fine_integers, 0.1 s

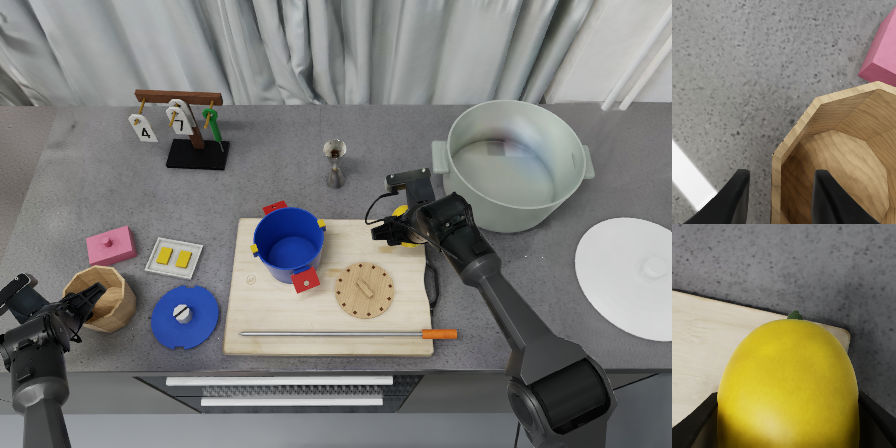R 424 -128 96, 43 8 -90, 20 -98 1, 59. L 264 466 80, 44 34 -83, 71 -70 10, 27. Camera 3 -2 870, 48 1 -87, 0 -100 -1
42400,-12831,9562,-30134,-3078,-6877,5863,26407,46590,8025,-26401,-11587,-8522,2747

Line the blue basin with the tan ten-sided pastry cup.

42427,-12559,10315,-29962,-3171,-6992,5064,26403,46875,8010,-26307,-11656,-8662,2638
